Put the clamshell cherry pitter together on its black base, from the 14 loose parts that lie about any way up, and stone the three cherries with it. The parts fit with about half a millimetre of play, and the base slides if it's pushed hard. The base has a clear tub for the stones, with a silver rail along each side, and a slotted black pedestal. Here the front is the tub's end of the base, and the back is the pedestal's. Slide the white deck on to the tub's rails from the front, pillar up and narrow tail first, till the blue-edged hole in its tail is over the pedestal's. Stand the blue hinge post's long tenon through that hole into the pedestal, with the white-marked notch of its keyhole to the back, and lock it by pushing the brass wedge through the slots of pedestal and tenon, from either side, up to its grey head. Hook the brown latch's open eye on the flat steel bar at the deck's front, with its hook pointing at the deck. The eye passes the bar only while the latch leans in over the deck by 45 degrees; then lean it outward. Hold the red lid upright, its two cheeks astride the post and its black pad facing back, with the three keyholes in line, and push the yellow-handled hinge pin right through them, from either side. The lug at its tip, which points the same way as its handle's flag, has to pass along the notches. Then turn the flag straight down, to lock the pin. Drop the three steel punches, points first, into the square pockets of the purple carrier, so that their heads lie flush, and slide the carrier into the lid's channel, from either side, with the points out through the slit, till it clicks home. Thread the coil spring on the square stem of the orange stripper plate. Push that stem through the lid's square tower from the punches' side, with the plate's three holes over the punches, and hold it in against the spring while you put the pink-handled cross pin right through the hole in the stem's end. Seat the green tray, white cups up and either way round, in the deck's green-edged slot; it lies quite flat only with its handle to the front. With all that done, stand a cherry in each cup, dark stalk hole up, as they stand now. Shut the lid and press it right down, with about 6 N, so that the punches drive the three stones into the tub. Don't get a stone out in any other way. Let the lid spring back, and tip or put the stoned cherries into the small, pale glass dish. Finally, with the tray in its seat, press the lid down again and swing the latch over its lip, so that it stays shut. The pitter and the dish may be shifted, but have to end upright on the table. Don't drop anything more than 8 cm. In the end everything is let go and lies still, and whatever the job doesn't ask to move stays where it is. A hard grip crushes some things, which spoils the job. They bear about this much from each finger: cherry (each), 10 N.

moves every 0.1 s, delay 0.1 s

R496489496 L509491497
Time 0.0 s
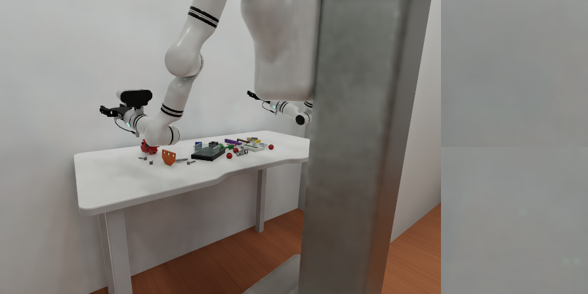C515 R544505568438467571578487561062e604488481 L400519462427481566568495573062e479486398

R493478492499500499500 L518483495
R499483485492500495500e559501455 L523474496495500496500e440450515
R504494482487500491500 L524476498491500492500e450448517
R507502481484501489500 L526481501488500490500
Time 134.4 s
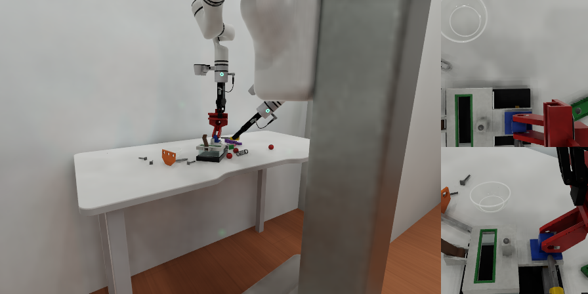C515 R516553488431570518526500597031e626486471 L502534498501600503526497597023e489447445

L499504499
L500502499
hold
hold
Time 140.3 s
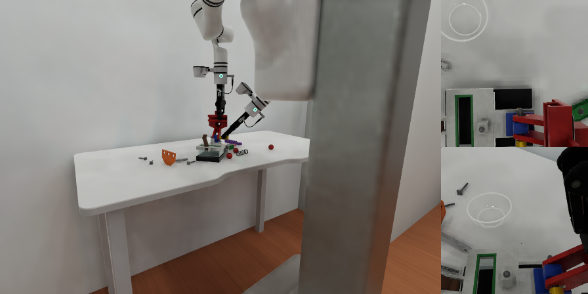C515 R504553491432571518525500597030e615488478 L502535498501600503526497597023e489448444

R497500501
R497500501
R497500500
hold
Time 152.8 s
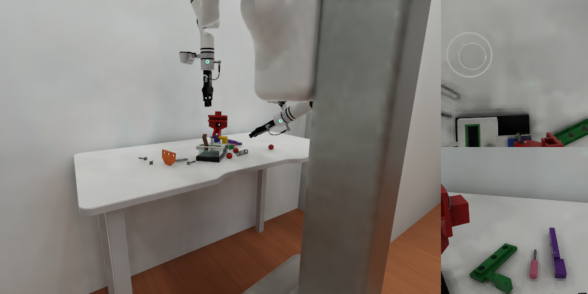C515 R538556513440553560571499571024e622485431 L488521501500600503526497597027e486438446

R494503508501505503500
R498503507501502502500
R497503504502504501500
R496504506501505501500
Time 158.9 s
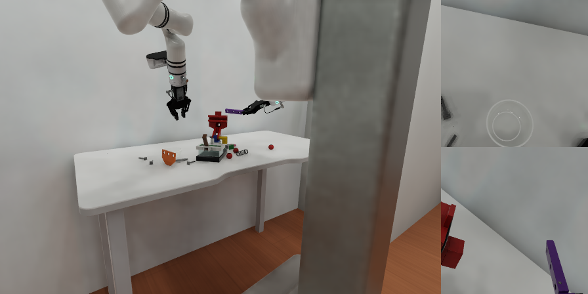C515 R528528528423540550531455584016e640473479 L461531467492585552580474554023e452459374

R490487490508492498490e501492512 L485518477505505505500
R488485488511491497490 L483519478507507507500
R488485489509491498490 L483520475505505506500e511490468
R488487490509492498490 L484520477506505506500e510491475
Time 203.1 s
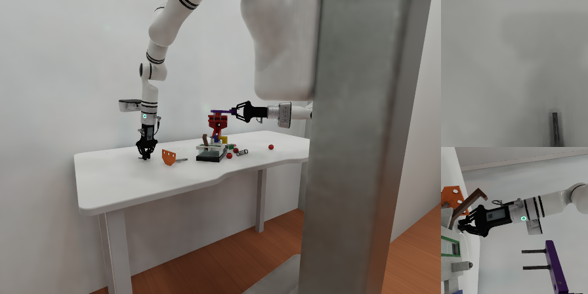C515 R512525487400498503503401511016e625482482 L429570467486599508551500586010e460455422

L497462502
L497449505
L503449507504498497490
L507453508506494493490
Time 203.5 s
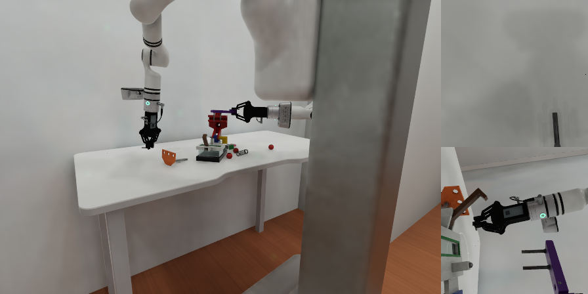C515 R512525487400498503503401511016e625482482 L433555467489599510551497586010e453442417

L511459506506490489490
L515462508507489487490
L518465506506488487490
L520466506505488486490
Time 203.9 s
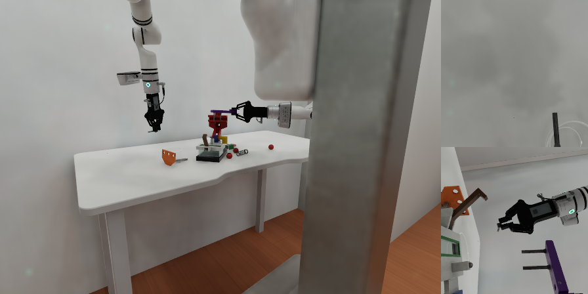C515 R512525487400498503503401511016e625482482 L441539470505598518535482592010e447432410

L523466508505489485490e494493483
L524467507504489485490
L527470506503489485490
L528469508503490485490
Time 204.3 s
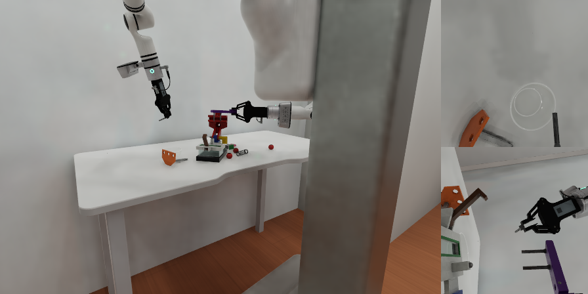C515 R512525487400498503503401511016e625482482 L454526473524594526514470594010e445429404

L529470509502490484490
L530472509501490484490
L532474509501491484490
L532474510501491483490
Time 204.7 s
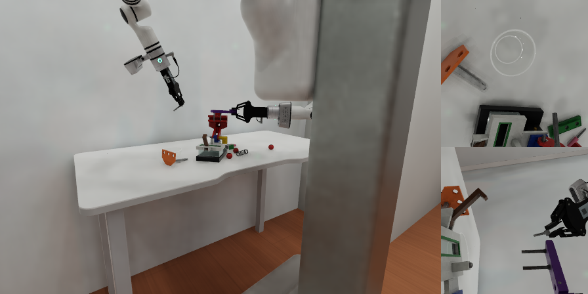C515 R512525487400498503503401511016e625482482 L466516476540586531496468595010e444428401

L530477509500491484490
L529480509500492485490
L518487507501495490490e499510496
L519489507500495489490e500514498
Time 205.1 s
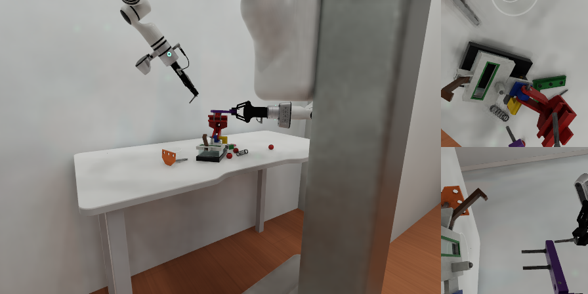C515 R512525487400498503503401511016e625482482 L479507479554576537477471593011e444429399

L527488506498494484490
L520490505499496489490
L517492507499496489490
L524490509498494485490
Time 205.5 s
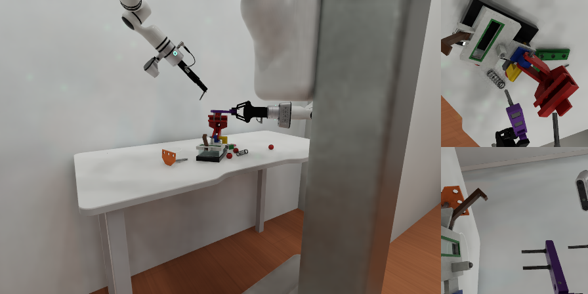C515 R512525487400498503503401511016e625482482 L488502481565565540465478591011e444435398

L528492509497494482490
L527494509497495482490
L524498508496495481490
L522500507496495481490
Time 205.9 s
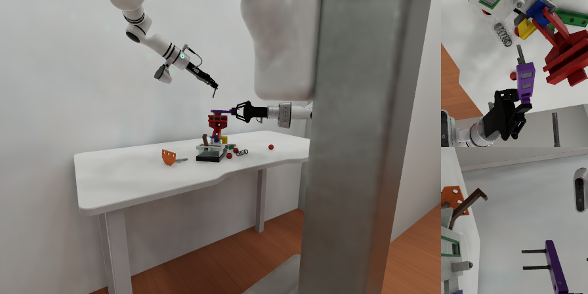C515 R512525487400498503503401511016e625482482 L499500484575550542456492589011e446442400

L521507507496496483490
L520511507497497486490
L514510505498498491490
L507511503499500496490
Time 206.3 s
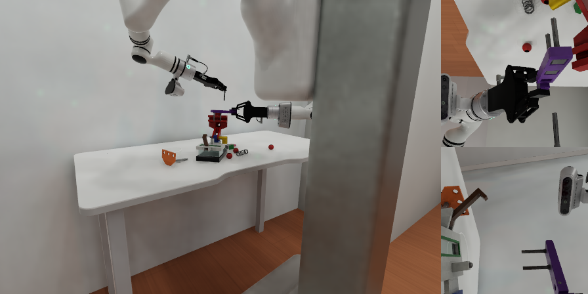C515 R512525487400498503503401511016e625482482 L507503486583534544451508587011e450453403

L502512503
L503511503
L502509502e505509501
L501508502e504508500
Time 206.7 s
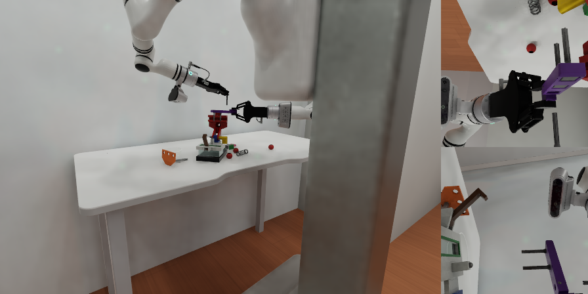C515 R512525487400498503503401511016e625482482 L509508486584534543452508587011e452457405

L500508502
L500505502
L499505501
L498506501
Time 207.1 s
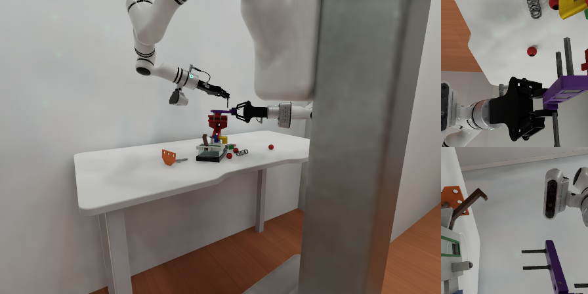C515 R512525487400498503503401511016e625482482 L509510487584534543452508587011e453459405

L498506501
L499504501
L499502501
L498501501
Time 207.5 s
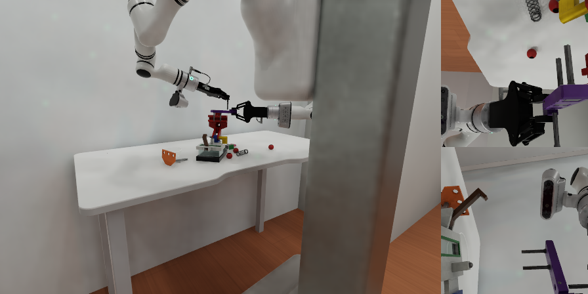C515 R512525487400498503503401511016e625482482 L509511486584534543452508587011e454460406

L498501501
L498501501
L498501502
hold
hold
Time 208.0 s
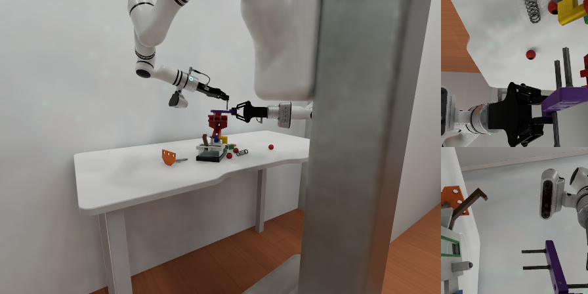C515 R512525487400498503503401511016e625482482 L509512487584534543451508587011e454460406

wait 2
L500502500
L500504499
L501503499
L500502499
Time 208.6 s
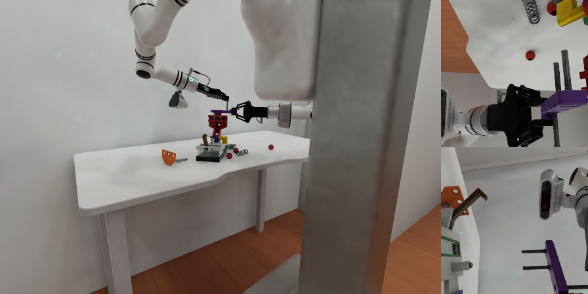C515 R512525487400498503503401511016e625482482 L509512487584534543452508587011e454460406

L500502499
L500503499
L499503499
L499503499
L500502500
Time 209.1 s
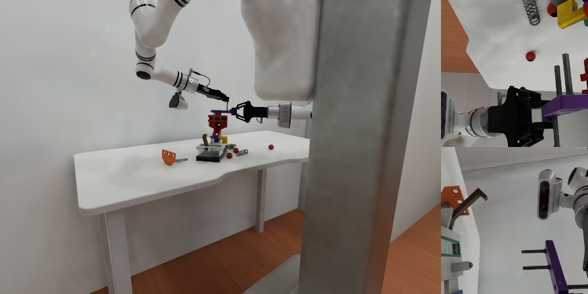C515 R512525487400498503503401511016e625482482 L509513487584534543452508587011e455461406

L501502500
L501502499
L500502499
L500503499
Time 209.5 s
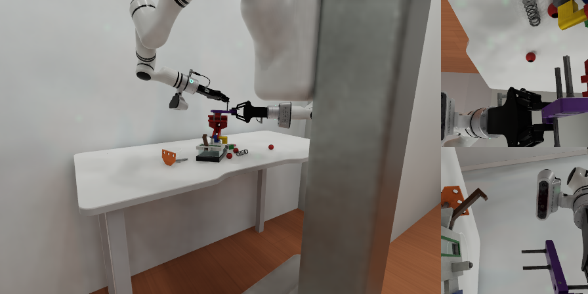C515 R512525487400498503503401511016e625482482 L509514487584534543452508587011e455461406

L500503499
L500502499
L499502499
L499503499
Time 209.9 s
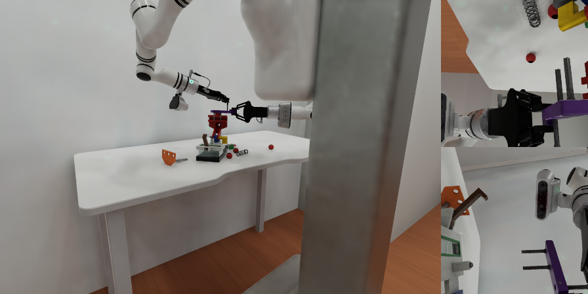C515 R512525487400498503502401511016e625482482 L509514486584534543452508587011e455461407

L500503499
L500502499
L500502499
L500502499
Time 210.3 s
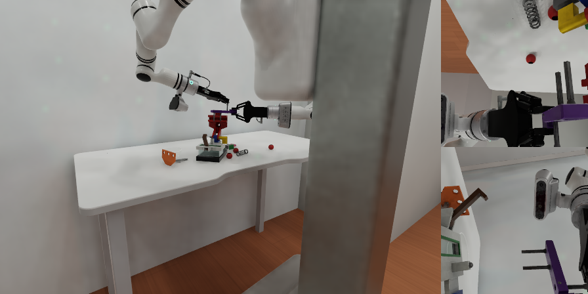C515 R512525487400498503502401511016e625482482 L509515486584534543452508587011e455462407

L500502499
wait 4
L500504500
L500507500
L500508499
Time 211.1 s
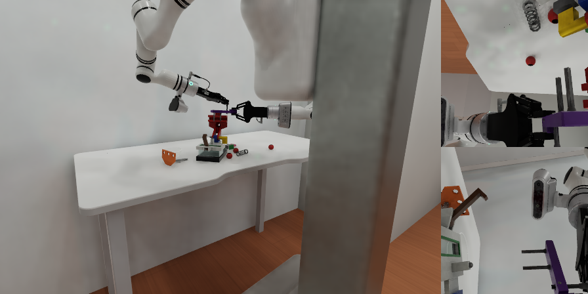C515 R512525487400498503503401511016e625482482 L509516486583534544451508587011e456462407

L500507499
L501504500
L501505500
L500506500
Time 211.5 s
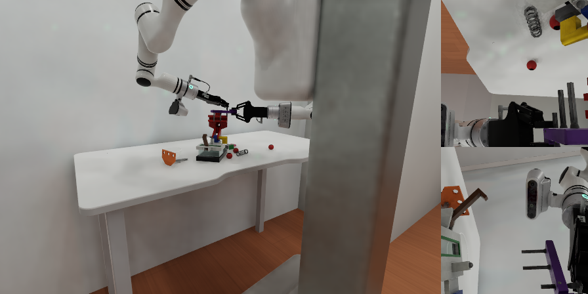C515 R512525487400498503503401511016e625482482 L508519486583534544451508587011e457464408

L501505500
L501504500
L501503500
hold
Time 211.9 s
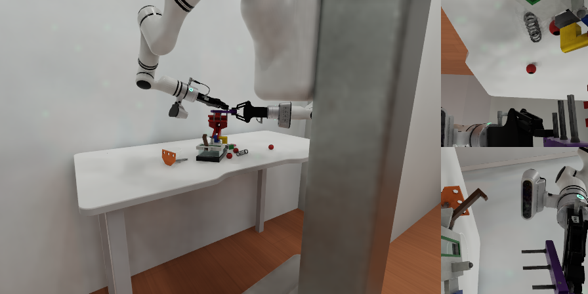C515 R512525487400498503503401511016e625482482 L508521485583534544451508587011e459465409

hold
hold
hold
L500500500500500500514
L500500500500500500505
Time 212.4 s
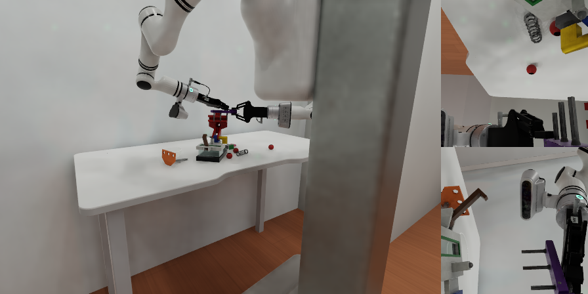C515 R512525487400498503503401511016e625482482 L509521485583534543451508587012e459465410

hold
hold
hold
hold
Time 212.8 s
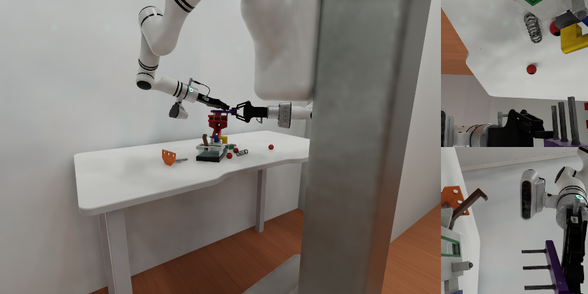C515 R512525487400498503503401511016e625482482 L509521485583534543451508587016e459465409

hold
L494498497
L489496494
L484494494
L482493494
L480493493
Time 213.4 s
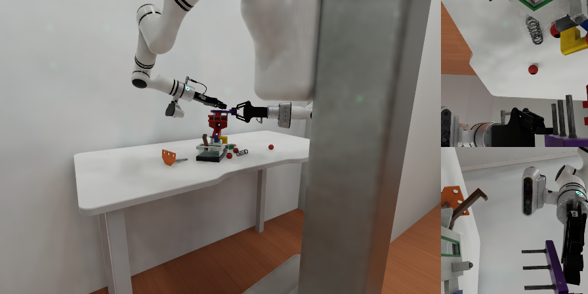C515 R512525487400498503503401511016e625482482 L505520483584534543452509587016e458464409

L481493493
L483493494
L488494497
L490495498
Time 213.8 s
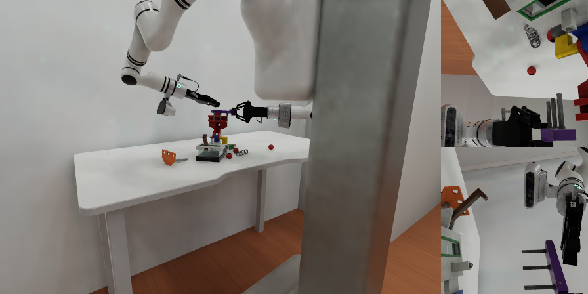C515 R512525487400498503503401511016e625482482 L498518479584534543452509587016e457462409

L491495498
L491496498
L492496498
L492496498
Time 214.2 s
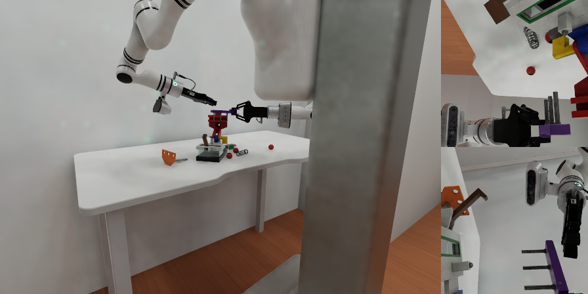C515 R512525487400498503503401511016e625482482 L496517478584534543452509587016e456461409

L492496499
L493497499
L497498500
L500498501
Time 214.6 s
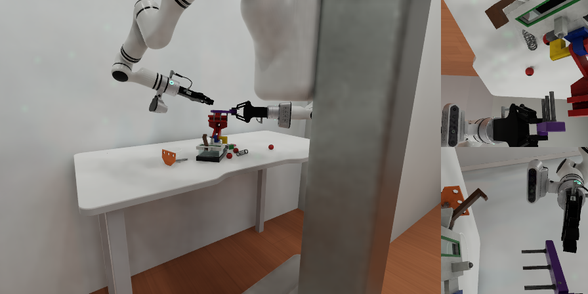C515 R512525487400498503503401511016e625482482 L493516477583534543452508587016e456461410

L500498502
L499499501e502501504
hold
Le502501504
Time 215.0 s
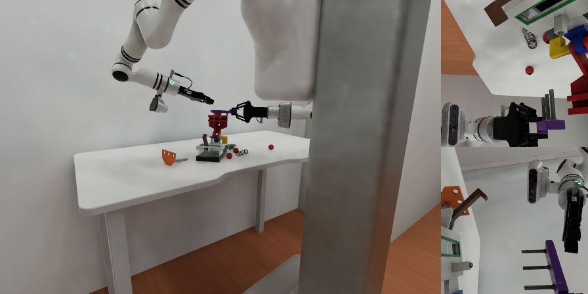C515 R512525487400498503503401511016e625482482 L493515477584534543452508587016e456461410

L498500501e503501504
Le503501504
hold
hold
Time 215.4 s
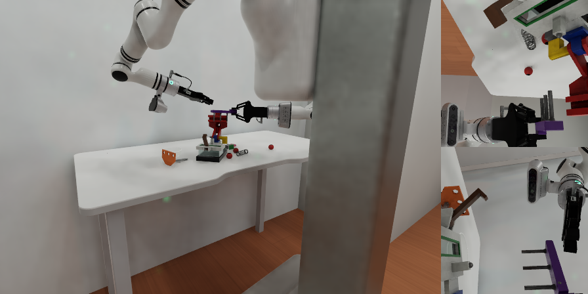C515 R512525487400498503503401511016e625482481 L493515477583534544451508587016e456461410

hold
R512500500
R525500499
R527502499492504501490
R522501500485507502490
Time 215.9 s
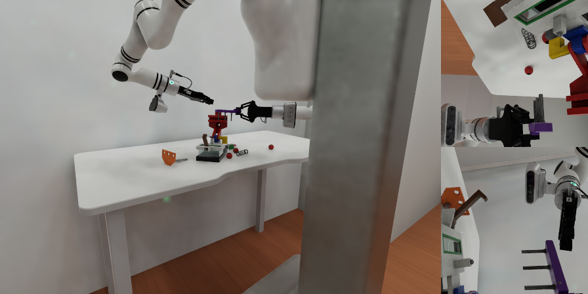C515 R519525487400497505504401515016e629481480 L493515477584534543451508587016e456461410

R518501500483508502490
R517500501483508502490
R517500501482508502490
R517500501482508501490
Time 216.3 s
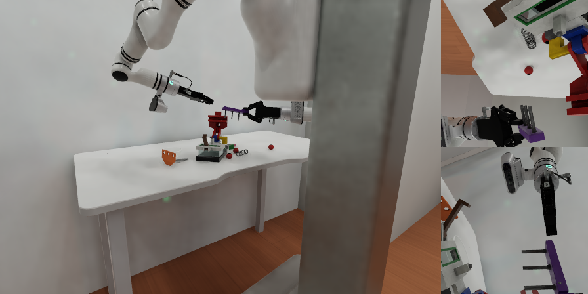C515 R525525488401497516509407536016e633481474 L493515477583534543451508587016e456461410

R517501501482508500490e518493480
R516502501482508499490e518492480
R515502501483507499490
R515502502482506499490
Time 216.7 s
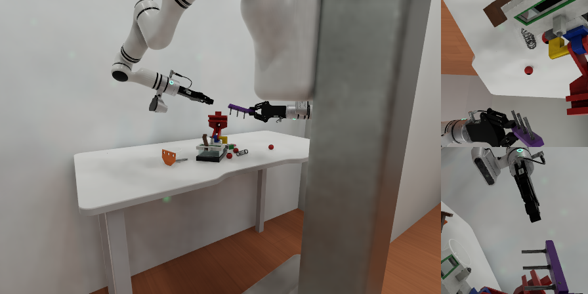C515 R532525488404503528516422561016e641477467 L493515477583534543451508587016e456461410

R514503501482506498490
R512503501482506497490
R511504501482505497490
R511504501482505497490e514485491
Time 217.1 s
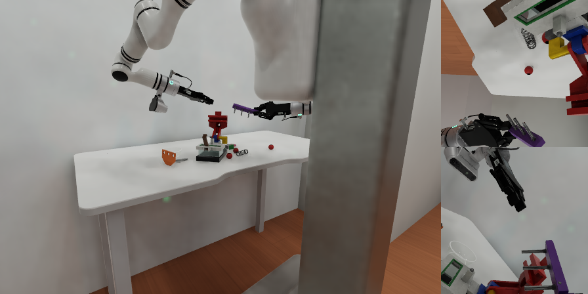C515 R537525489407514534519440578016e647472465 L493515477583534543451508587016e456461410

R509505501481505497490e514485492
R507504501482504496490
R506505502482503496490
R505504502481503496490
